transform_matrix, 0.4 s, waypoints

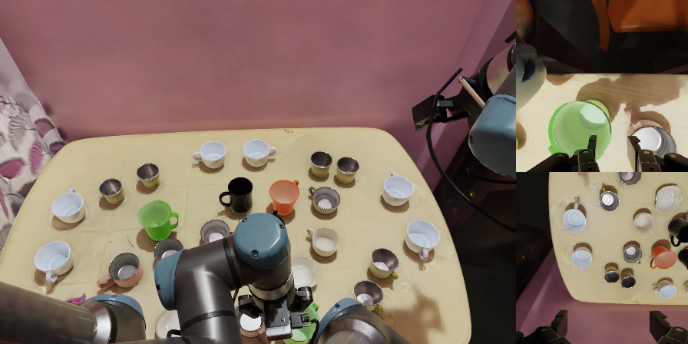R 375 -313 438, 48 0 -88, 1 100 0, 88. L 185 -23 117, -1 -11 -99, -1 99 -11, 36. Camera -72 38 880, 63 -5 -77, -8 -100 0
right matrix: -0.875 0.007 0.484 0.375 0.008 1.000 -0.001 -0.313 -0.484 0.003 -0.875 0.438; gripper: 0.088
left matrix: -1.000 -0.010 -0.006 0.185 -0.009 0.994 -0.113 -0.023 0.007 -0.113 -0.994 0.117; gripper: 0.036

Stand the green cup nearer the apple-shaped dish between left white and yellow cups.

left matrix: -1.000 -0.010 -0.004 0.178 -0.010 0.993 -0.113 -0.028 0.005 -0.113 -0.994 0.075
